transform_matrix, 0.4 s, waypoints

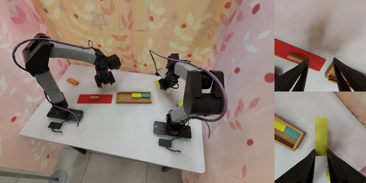R 245 -249 86, 25 17 -95, 65 -76 3, 27. L 218 120 69, 11 11 -99, 55 -83 -3, 58. Camera -277 -162 707, 60 9 -80, 15 -99 0
right matrix: 0.719 0.647 0.253 0.245 0.625 -0.761 0.172 -0.249 0.304 0.035 -0.952 0.086; gripper: 0.027
left matrix: 0.826 0.553 0.113 0.218 0.543 -0.833 0.109 0.120 0.154 -0.029 -0.988 0.069; gripper: 0.058

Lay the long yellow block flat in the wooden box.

right matrix: 0.517 0.840 0.167 0.223 0.814 -0.543 0.207 -0.213 0.264 0.029 -0.964 0.093; gripper: 0.017
left matrix: 0.718 0.676 0.165 0.229 0.659 -0.737 0.151 0.188 0.224 0.000 -0.975 0.074; gripper: 0.057
